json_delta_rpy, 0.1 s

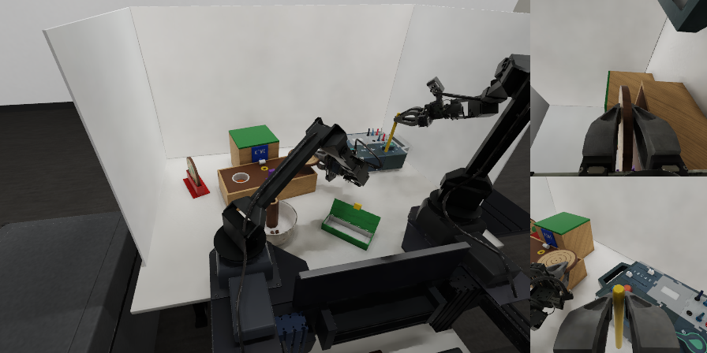R 344 -326 287, 70 59 -40, 65 -76 0, 11. L 407 -54 130, 89 46 -1, 1 -6 -100, 9. Camera -402 323 664, 79 -17 -59, -21 -98 0

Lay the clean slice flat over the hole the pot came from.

{"right": {"grip": 0.00}, "left": {"position": {"x": -0.6, "y": 1.2, "z": -1.3}, "rotation": {"roll": 0.2, "pitch": 0.3, "yaw": 0.0}, "grip": 0.00}}
